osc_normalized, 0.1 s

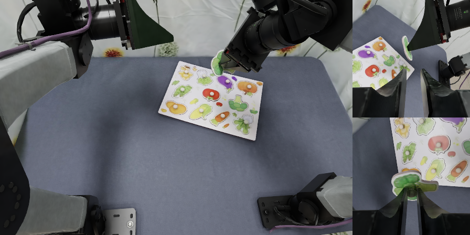R 311 -78 208, 60 9 -79, -44 -79 -43, 13. L 328 60 270, 17 -99 -1, -83 -15 54, 19. Camera -25 77 565, 48 -7 -88, -8 -100 4

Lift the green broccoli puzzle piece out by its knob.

[0.001, 0.018, 0.035, 0.083, -0.023, -0.077, 1.00, 0.000, 0.000, 0.000, 0.000, 0.000, 0.000, 0.55]
